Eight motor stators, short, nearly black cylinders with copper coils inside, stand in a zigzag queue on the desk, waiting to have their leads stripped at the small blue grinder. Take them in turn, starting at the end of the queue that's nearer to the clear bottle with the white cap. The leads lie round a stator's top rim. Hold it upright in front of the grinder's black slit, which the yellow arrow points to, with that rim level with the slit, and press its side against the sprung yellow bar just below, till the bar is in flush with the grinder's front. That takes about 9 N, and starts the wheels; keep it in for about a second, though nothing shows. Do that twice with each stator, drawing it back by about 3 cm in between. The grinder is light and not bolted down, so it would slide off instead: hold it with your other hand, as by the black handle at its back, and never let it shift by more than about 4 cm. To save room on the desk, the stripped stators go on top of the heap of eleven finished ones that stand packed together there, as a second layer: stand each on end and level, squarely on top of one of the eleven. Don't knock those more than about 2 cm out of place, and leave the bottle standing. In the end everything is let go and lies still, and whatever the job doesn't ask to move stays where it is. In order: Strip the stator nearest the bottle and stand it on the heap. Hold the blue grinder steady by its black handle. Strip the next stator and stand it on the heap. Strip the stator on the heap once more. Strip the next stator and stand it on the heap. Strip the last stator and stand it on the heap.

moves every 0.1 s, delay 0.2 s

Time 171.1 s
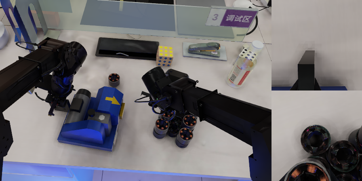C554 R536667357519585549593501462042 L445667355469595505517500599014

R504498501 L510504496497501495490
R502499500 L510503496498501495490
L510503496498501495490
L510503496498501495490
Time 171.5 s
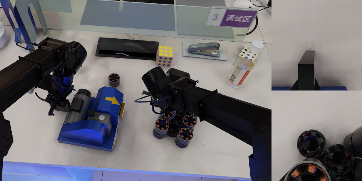C554 R538667358523583551592499461042 L445667355469595505517500599014

L510503495497501495490
L510503495497501495490
R499502499 L510503495498501495490
R497505498 L510504496498501495490
R497506498 L510504496498501495490
R498507499 L510503495497501495490
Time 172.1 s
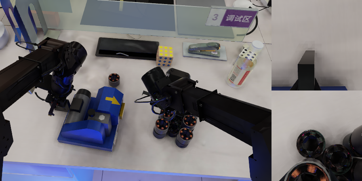C554 R538666358524583551592498460042 L445667355469595505517500599014

R500506500500500500515 L510503495497501495490
R500505500500500500515 L510503495497501495490
R500504500500499500511 L510504496498501495490
R500505498 L510503496498501495490
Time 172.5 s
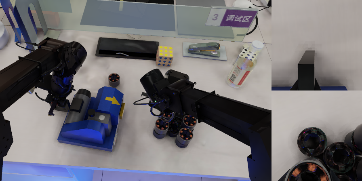C554 R537667358524582551592498460050 L445667355469595505517500599014

R500505498 L510503496498501495490
R499504498 L510503495497501495490
R499503498 L510503495497501495490
R499494499 L510504495497501495490
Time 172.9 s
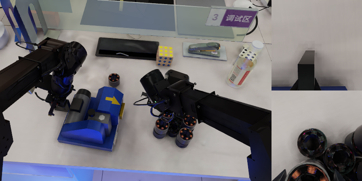C554 R538668358524582552592498460056 L445667355469595505517500599014

R499485499 L510503496498501495490
R498470500500489501500 L510503496498501495490
R497460501501479501500 L510503496498501495490
R487470510502471501500 L510503495497501495490
R478487517502468501500 L510503495497501495490
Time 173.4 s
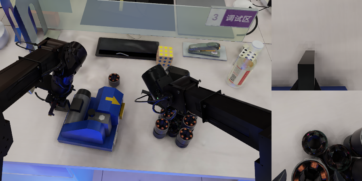C554 R537660358519582554595499468056 L445667355469595505517500599014

R466501525502465501500 L510504496498501495490
R460504531504463502500 L510503496498501495490
R456505534504462502500 L510503495497501495490
R456504534504461502500 L510503495497501495490
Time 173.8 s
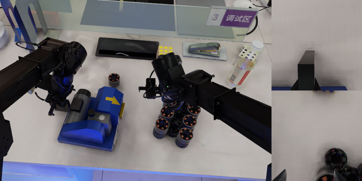C554 R529656365495581558600502507056 L445667355469595505517500599014

R456503532505461503500 L510503496498501495490
R457504530504461503500 L510503496498501495490
R454504524504461502500 L510503496498501495490
R452505517504461502500 L510503495497501495490
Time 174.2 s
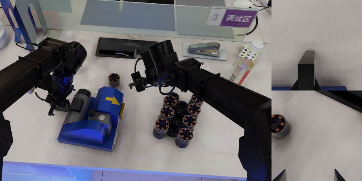C554 R513658378466578552586503551056 L445667355469595505517500599014

R454509508503462502500 L510504495497501495490
R458513502502463502500 L510503496498501495490
R473516496501470502500 L510503496498501495490
R486518492500478502500 L510503496497501495490
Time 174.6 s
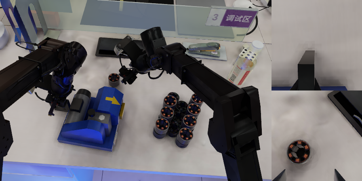C554 R497661387444575535554501584056 L445667355469595505517500599014

R494509493500488501500 L510503495497501495490
R497501496500494502500 L510503496498501495490
R497497498499497502500 L510503496498501495490
R497496498499498502500 L510503496498501495490
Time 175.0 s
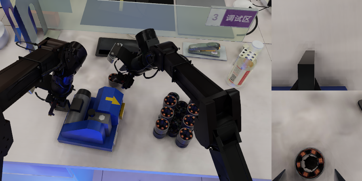C554 R492667386437575522534501594056 L445667355469595505517500599014

R497498497 L510503495498501495490
R497499496 L510503495498501495490
R498500497 L510503495497501496490
L510503495497500496490
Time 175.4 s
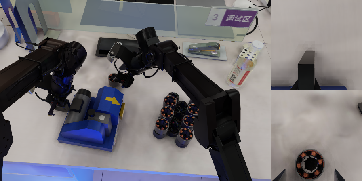C554 R492666386436574521532501595056 L445667355469595505517500599014

L510503496498500495490
L509503496498500495490
L509503496498500496490
R495505502 L509503495498500496490
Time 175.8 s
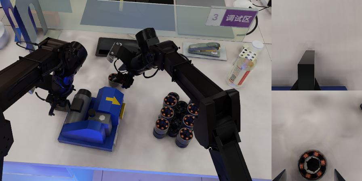C554 R491667385435574520532502595056 L446667355469595505517500599014

R490510504 L509503496498500496490
R490518504 L509503496498500496490
R490524502 L509503496498500495490
R494520503 L509503496498500495490
R497515503 L509503496498500496490
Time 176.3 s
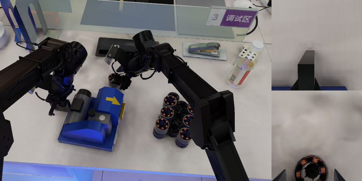C554 R489671386435574519531502595056 L446667355469595505517500599014

R499508503501501500472 L509503495498500496490
R500504503501501500472 L509503496498500496490
R500501502501501500484 L509503496498500495490
R499501502501501500486 L509503496498500496490
